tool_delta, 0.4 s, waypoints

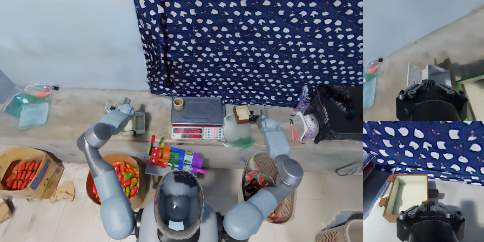R 479 1280 826, -8 72 69, 99 0 12, 3. L -468 1226 843, -52 67 53, 77 63 -3, 3. Camera 1334, 0 85 52, 100 0 0

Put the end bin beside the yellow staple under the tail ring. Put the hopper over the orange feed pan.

R482471441498502496497 L469477442506502500497
